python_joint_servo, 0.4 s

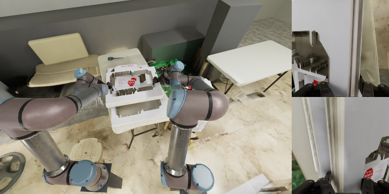R joints 86 -62 92 -133 -60 -7, 708 -89 150, 24 48 -84, -18 87 45, 57. L joints 89 -72 106 -141 -113 -18, 621 320 145, 25 -40 -88, -19 87 -45, 58. Camera -74 -39 958, 62 4 -79, 3 -100 -2
right.servo_j([1.492, -1.079, 1.602, -2.322, -1.045, -0.120])
right.gripper.move(0.057)
left.servo_j([1.551, -1.249, 1.857, -2.454, -1.977, -0.312])
left.gripper.move(0.058)

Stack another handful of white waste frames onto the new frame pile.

right.servo_j([1.470, -1.153, 1.701, -2.338, -1.036, -0.155])
right.gripper.move(0.017)
left.servo_j([1.521, -1.330, 1.967, -2.506, -1.968, -0.353])
left.gripper.move(0.018)
